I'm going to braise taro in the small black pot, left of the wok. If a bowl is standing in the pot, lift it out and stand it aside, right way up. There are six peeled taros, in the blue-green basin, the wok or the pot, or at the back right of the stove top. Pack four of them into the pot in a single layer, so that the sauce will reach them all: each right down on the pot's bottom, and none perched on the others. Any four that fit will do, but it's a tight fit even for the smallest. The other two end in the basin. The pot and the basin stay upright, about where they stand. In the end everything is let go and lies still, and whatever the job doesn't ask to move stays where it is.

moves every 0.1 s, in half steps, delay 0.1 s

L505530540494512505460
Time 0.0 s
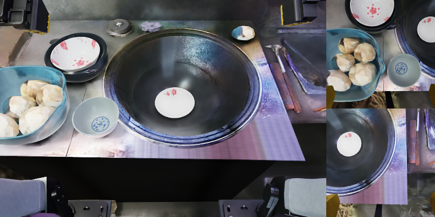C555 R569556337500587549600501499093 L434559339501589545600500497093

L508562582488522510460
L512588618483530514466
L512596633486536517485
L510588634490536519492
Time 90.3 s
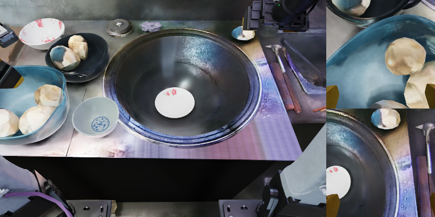C555 R575594386503584555600501492093 L404599352528589537577502436085

R516524632529510494500 L530508483499508483500
R513506606526508494500 L527510483499504483500
R510502588522508495500 L527510483496504483500
R506496560517506496500 L523510484496502485500
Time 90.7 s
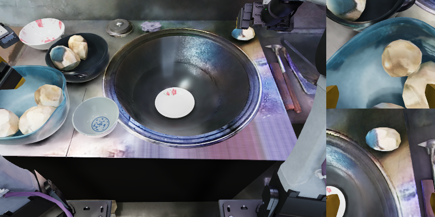C555 R578602401506580560599501489093 L406599352532587537574501433085

R502492543513504497500 L514506488497502490500
R499490530510504497500 L508504494
R499490527507504496500 L503502497
R499492524507504496500
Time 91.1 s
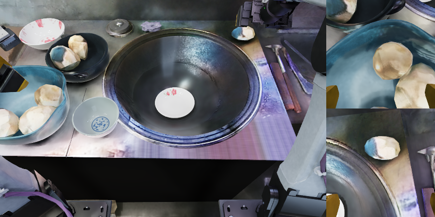C555 R578602405507578563599501488093 L408600350537586535573496432085

R499494524507502496500
R500500518506502498500
R500502513
R501498507
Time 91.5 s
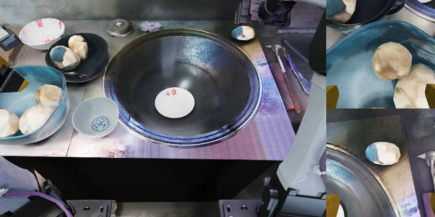C555 R578602407508576564599500487093 L408600350538586535573495432085

R501496504
R501494502
hold
hold
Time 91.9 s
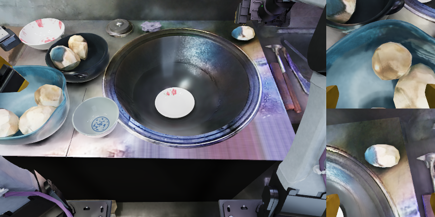C555 R578601408509575565599500486093 L408600350538586535573495432085

hold
L510528502489498493500
L519556505480496485500
L519554505481496487500
L525554505481498487500
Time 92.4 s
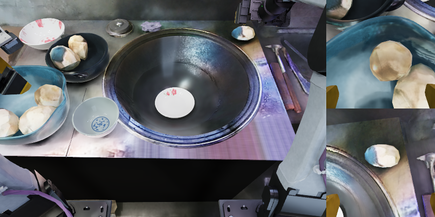C555 R578601408509575565599500486093 L409605350541586531574488433085

L526544510484500490500
L520532512489502493500
L521532513491504495500
L520526512493504495500
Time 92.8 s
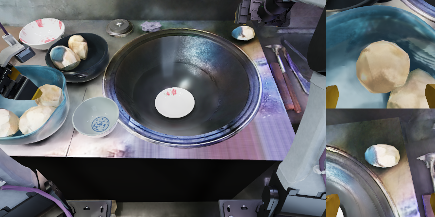C555 R578601408509575565599500486093 L412613350547585522572477435085

L521524513495506497500
L517520512496504498500
L515516511496504498500
L512514511
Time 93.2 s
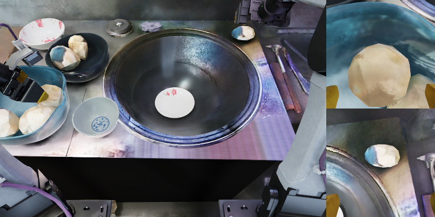C555 R578601408509575565599500486093 L415617350550585517570472434085

L512516511496502498500
L510516512
L510518512496502498500
L510516512
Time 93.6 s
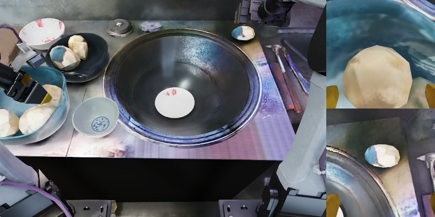C555 R578601408509575565599500486093 L416619350552584514568469434085

L509510514498502501500
L504504515
L503500513
L503500513
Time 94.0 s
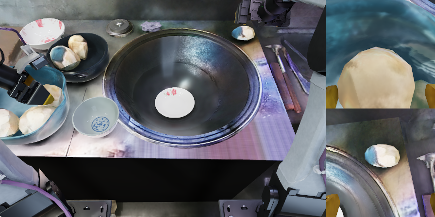C555 R578601408509575565599500486093 L417621350553584513568467434085

L503500513
L502500514
L500498513
L498498510
L495496507
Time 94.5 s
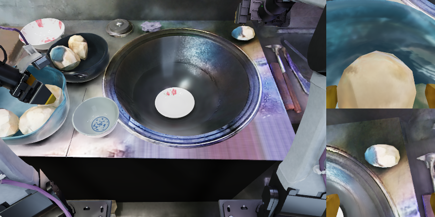C555 R578601408509575565599500486093 L418622351553584512567467434085

L494496505
L494498505
L495498504
hold
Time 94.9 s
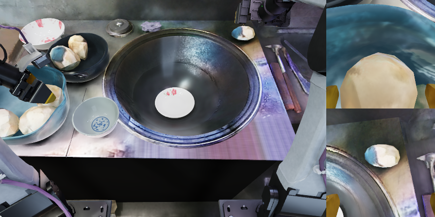C555 R578601408509575565599500486093 L418621352552584513568468434085

hold
L499500498500500500460
L499502498500500500460
L500500497499500498460
